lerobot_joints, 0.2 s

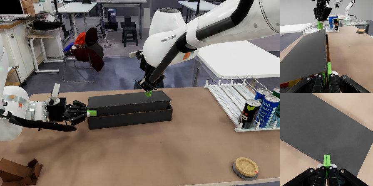R joints 41 12 -7 -110 3 135 -4, 553 -39 135, 20 15 -97, 58 -81 -1, 0. L joints -27 22 32 -132 -94 87 155, 510 188 83, 11 -99 -12, -99 -10 -9, 4. Camera -149 53 564, 85 -7 -52, -8 -100 0
{"right_j1.pos": 40.9, "right_j2.pos": 11.6, "right_j3.pos": -7.4, "right_j4.pos": -109.6, "right_j5.pos": 3.4, "right_j6.pos": 135.2, "right_j7.pos": -4.1, "right_grip.pos": 0, "left_j1.pos": -26.6, "left_j2.pos": 21.8, "left_j3.pos": 31.9, "left_j4.pos": -132.0, "left_j5.pos": -94.1, "left_j6.pos": 87.5, "left_j7.pos": 155.2, "left_grip.pos": 4}

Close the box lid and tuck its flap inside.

{"right_j1.pos": 40.8, "right_j2.pos": 11.8, "right_j3.pos": -7.4, "right_j4.pos": -110.6, "right_j5.pos": 3.5, "right_j6.pos": 136.7, "right_j7.pos": -4.3, "right_grip.pos": 0, "left_j1.pos": -26.6, "left_j2.pos": 21.8, "left_j3.pos": 31.9, "left_j4.pos": -132.0, "left_j5.pos": -94.1, "left_j6.pos": 87.5, "left_j7.pos": 155.2, "left_grip.pos": 0}
